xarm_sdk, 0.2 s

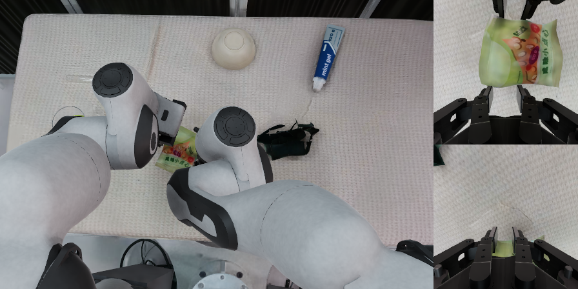R 387 88 89, 5 18 -98, -94 33 1, 22. L 416 200 91, 0 -12 -99, -99 15 -1, 34. Camera 177 28 1090, 23 4 -97, 15 -99 0
right.set_servo_cartesian([387.2, 87.9, 88.5, 179.4, 10.9, -109.2])
right.set_gripper_position(221)
left.set_servo_cartesian([415.9, 200.0, 90.7, -179.1, -6.8, -98.9])
left.set_gripper_position(338)

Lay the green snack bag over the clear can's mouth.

right.set_servo_cartesian([386.1, 116.9, 122.5, 179.8, 11.9, -108.6])
right.set_gripper_position(217)
left.set_servo_cartesian([412.5, 223.7, 119.7, -180.0, -6.7, -99.9])
left.set_gripper_position(342)
